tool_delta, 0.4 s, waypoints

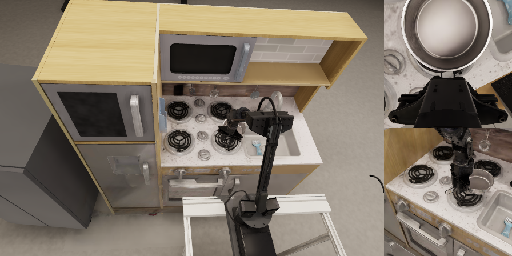R 208 800 529, 0 100 -2, 88 -1 -47, 19. Camera 940, 6 81 58, 100 -8 0

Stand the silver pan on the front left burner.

R409380499500501450481
